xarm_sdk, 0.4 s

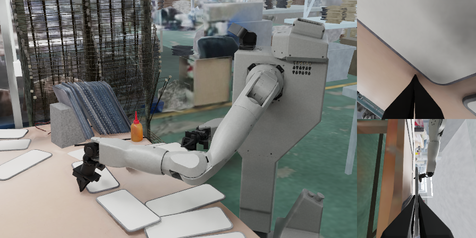R 393 9 48, 21 98 0, 0 0 100, 6. L 695 485 12, 34 3 -94, -93 13 -33, 0. Base. Head 25 57. Camera -169 1829 895, 29 -89 -34, -95 -31 0
right.set_servo_cartesian([393.0, 9.1, 47.9, 90.1, -0.1, 167.7])
right.set_gripper_position(59)
left.set_servo_cartesian([694.7, 485.2, 11.8, -160.5, 4.2, -96.7])
left.set_gripper_position(0)
base.move(0.0, 0.0, 0.0)
head.move(25.1, 57.2)

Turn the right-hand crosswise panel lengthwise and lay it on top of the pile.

right.set_servo_cartesian([427.8, -36.9, 48.1, 90.7, 0.6, 166.2])
right.set_gripper_position(0)
left.set_servo_cartesian([693.5, 485.7, 8.1, -160.8, 4.3, -96.7])
